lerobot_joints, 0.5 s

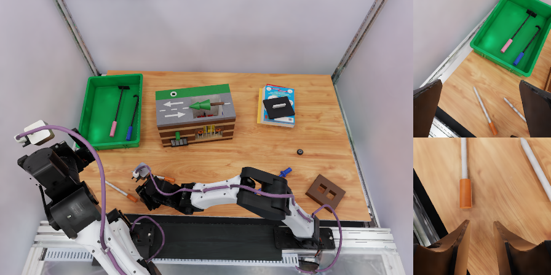R joints 79 125 79 13 11 21, 129 249 40, 34 77 -54, 83 -51 -20, 30. L joints 41 31 67 -56 7 -3, 148 400 337, 79 51 -34, 57 -82 9, 89. Camera -164 19 960, 51 1 -86, 2 -100 0
{"right_j1.pos": 79.1, "right_j2.pos": 125.1, "right_j3.pos": 78.5, "right_j4.pos": 13.2, "right_j5.pos": 10.6, "right_j6.pos": 20.9, "right_grip.pos": 33, "left_j1.pos": 41.0, "left_j2.pos": 30.8, "left_j3.pos": 67.0, "left_j4.pos": -56.2, "left_j5.pos": 7.1, "left_j6.pos": -3.1, "left_grip.pos": 99}

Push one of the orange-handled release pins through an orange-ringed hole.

{"right_j1.pos": 79.7, "right_j2.pos": 125.4, "right_j3.pos": 80.4, "right_j4.pos": 15.4, "right_j5.pos": 10.1, "right_j6.pos": 21.5, "right_grip.pos": 32, "left_j1.pos": 41.0, "left_j2.pos": 30.8, "left_j3.pos": 67.0, "left_j4.pos": -56.2, "left_j5.pos": 7.1, "left_j6.pos": -3.1, "left_grip.pos": 99}
